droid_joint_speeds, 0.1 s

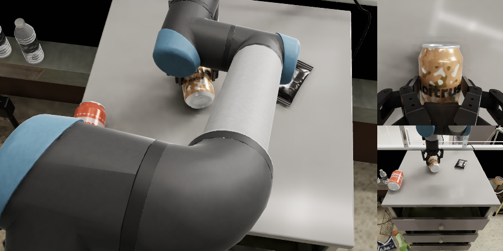R joints -188 -44 74 -119 -90 -24, 757 22 43, 0 0 -100, 26 -96 0, 62. Camera 157 -35 909, 48 6 -87, 12 -99 0

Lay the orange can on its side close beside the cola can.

[0.02, -0.16, 0.02, 0.12, 0.00, 0.03, 0.27]
